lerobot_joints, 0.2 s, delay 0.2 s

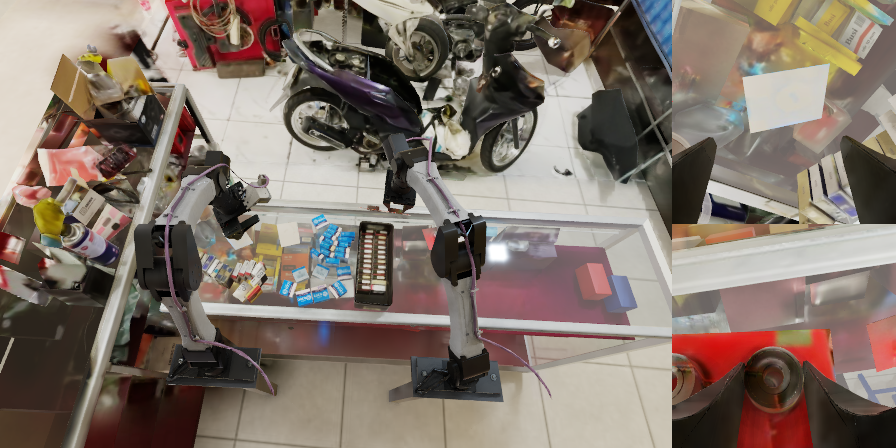R joints 20 137 127 -68 8 26, 458 -158 84, 24 -7 -97, -13 -99 4, 39. L joints 2 110 85 -58 13 62, 373 318 83, 13 -22 -97, -87 -49 -1, 87. Camera -104 10 1003, 47 1 -88, 5 -100 1
{"right_j1.pos": 19.6, "right_j2.pos": 136.5, "right_j3.pos": 126.7, "right_j4.pos": -68.2, "right_j5.pos": 8.4, "right_j6.pos": 25.9, "right_grip.pos": 45, "left_j1.pos": 2.2, "left_j2.pos": 110.2, "left_j3.pos": 85.2, "left_j4.pos": -57.8, "left_j5.pos": 13.2, "left_j6.pos": 62.0, "left_grip.pos": 100}

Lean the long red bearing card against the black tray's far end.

{"right_j1.pos": 20.8, "right_j2.pos": 147.7, "right_j3.pos": 142.2, "right_j4.pos": -79.2, "right_j5.pos": 3.5, "right_j6.pos": 23.3, "right_grip.pos": 0, "left_j1.pos": 2.2, "left_j2.pos": 110.2, "left_j3.pos": 85.2, "left_j4.pos": -57.8, "left_j5.pos": 13.2, "left_j6.pos": 62.0, "left_grip.pos": 100}
